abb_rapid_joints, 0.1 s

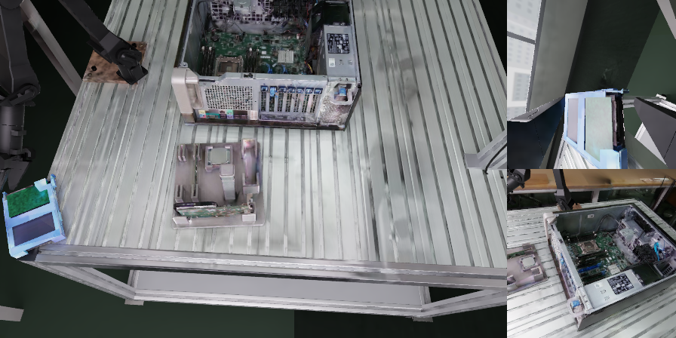R joints -89 103 40 26 -25 52, 84 -419 47, 44 -71 -55, -57 26 -78, 84. Camera 710 -277 749, -31 34 -89, 74 67 0
MoveAbsJ [-88.6,103.2,39.7,26.1,-24.9,51.5], vmax, fine, tool0;
g_MoveTo 83.6;

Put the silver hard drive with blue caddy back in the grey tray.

MoveAbsJ [-88.2,104.1,39.4,27.7,-24.9,52.0], vmax, fine, tool0;
